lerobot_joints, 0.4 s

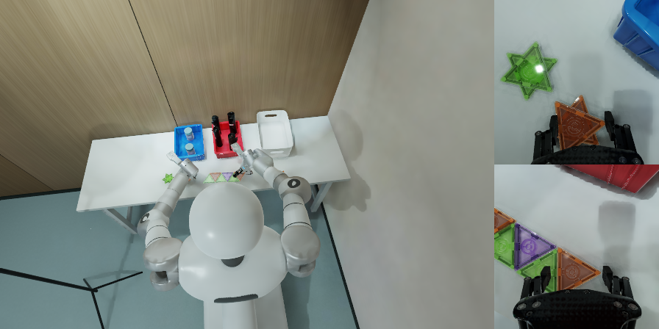R joints 71 6 -101 -33 97 50 -1, 590 -49 24, 24 21 -95, 47 -88 -7, 70. L joints -52 17 57 -48 -111 15 69, 592 289 24, 31 31 -90, 71 -70 0, 60. Camera -185 -44 1385, 52 -3 -85, -8 -100 -2
{"right_j1.pos": 71.3, "right_j2.pos": 6.4, "right_j3.pos": -101.2, "right_j4.pos": -33.3, "right_j5.pos": 96.8, "right_j6.pos": 49.7, "right_j7.pos": -0.9, "right_grip.pos": 99, "left_j1.pos": -51.7, "left_j2.pos": 17.5, "left_j3.pos": 56.5, "left_j4.pos": -48.2, "left_j5.pos": -111.2, "left_j6.pos": 15.2, "left_j7.pos": 68.8, "left_grip.pos": 84}

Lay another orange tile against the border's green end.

{"right_j1.pos": 77.5, "right_j2.pos": 14.9, "right_j3.pos": -107.8, "right_j4.pos": -41.9, "right_j5.pos": 86.6, "right_j6.pos": 48.4, "right_j7.pos": 14.8, "right_grip.pos": 100, "left_j1.pos": -51.6, "left_j2.pos": 19.2, "left_j3.pos": 56.7, "left_j4.pos": -55.0, "left_j5.pos": -112.2, "left_j6.pos": 18.7, "left_j7.pos": 69.3, "left_grip.pos": 78}
